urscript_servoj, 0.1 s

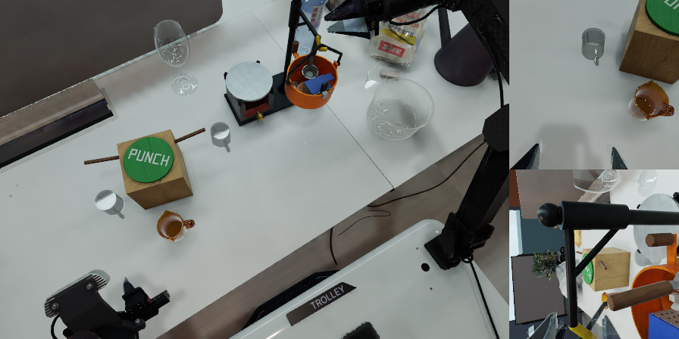R joints -12 112 117 -59 -65 27, 476 -246 299, 40 84 -37, -5 -39 -92, 22. L joints 4 37 47 -47 3 1, 236 320 208, 77 3 -64, 3 -100 0, 43. Camera 117 126 771, 32 -18 -93, -48 -87 1
servoj([-0.2151, 1.9567, 2.0426, -1.0311, -1.1259, 0.4788]) # right
rq_move(190) # right
servoj([0.0662, 0.6537, 0.8206, -0.8279, 0.0512, 0.0108]) # left
rq_move(127) # left

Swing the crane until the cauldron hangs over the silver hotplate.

servoj([-0.2172, 1.9534, 2.0364, -1.0197, -1.1480, 0.4614]) # right
rq_move(189) # right
rq_move(124) # left
